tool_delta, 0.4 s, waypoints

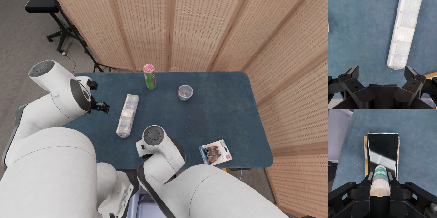R -39 752 86, -1 100 0, -36 0 93, 23. L -338 612 243, 1 100 0, 100 -1 -1, 85. Camera 854, -1 92 39, 100 1 0

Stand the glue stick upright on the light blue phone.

R502504519501499501477 L500500500500500500501
